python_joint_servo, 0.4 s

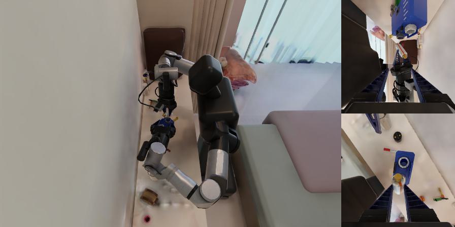R joints -96 -49 44 -117 -108 98 -53, 260 -23 221, 0 27 -96, 85 -51 -14, 30. L joints -39 91 -23 -118 158 61 -15, 267 80 285, -13 -90 -41, 99 -15 0, 68. Camera 231 654 1118, 1 -61 -79, -100 -1 0
right.servo_j([-1.668, -0.860, 0.769, -2.050, -1.879, 1.711, -0.926])
right.gripper.move(0.030)
left.servo_j([-0.679, 1.588, -0.396, -2.055, 2.757, 1.072, -0.267])
left.gripper.move(0.068)

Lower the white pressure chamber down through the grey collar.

right.servo_j([-1.706, -0.891, 0.817, -2.050, -1.898, 1.671, -0.938])
right.gripper.move(0.000)
left.servo_j([-0.936, 1.366, -0.714, -1.912, 2.708, 1.067, -0.815])
left.gripper.move(0.060)
